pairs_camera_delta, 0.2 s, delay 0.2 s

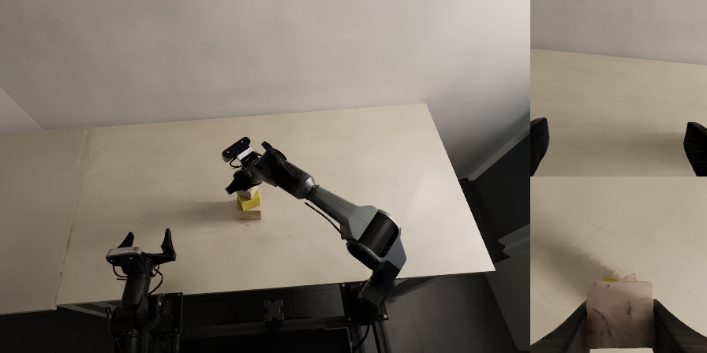R -55 -1 893, -30 11 95, 77 -56 31, 40. L -318 164 861, -5 -73 69, 99 -11 -4, 100. Camera 1015, -1 -50 -87

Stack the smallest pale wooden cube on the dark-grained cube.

R: position x=+1 y=+1 z=+4 rotation rx=-0.7 ry=+0.6 rz=-0.4 grip=-16 | L: position x=+0 y=+0 z=+0
